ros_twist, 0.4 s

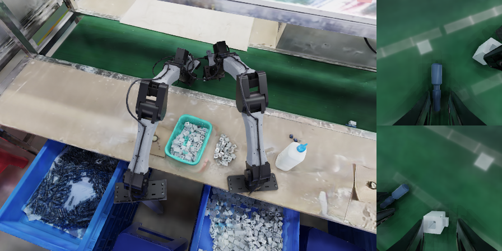R 557 -101 24, 38 32 -87, 25 -94 -24, 34. L 557 -20 10, 40 -41 -82, -66 -75 5, 21. Camera -177 46 889, 46 -3 -89, -7 -100 0

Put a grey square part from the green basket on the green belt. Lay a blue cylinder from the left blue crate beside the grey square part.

right_twist: {linear: {x: -0.030, y: -0.018, z: 0.136}, angular: {x: 0.01, y: -0.10, z: 0.00}}
right_gripper: {position: 0.035}
left_twist: {linear: {x: -0.017, y: 0.028, z: 0.133}, angular: {x: -0.04, y: -0.10, z: 0.00}}
left_gripper: {position: 0.021}
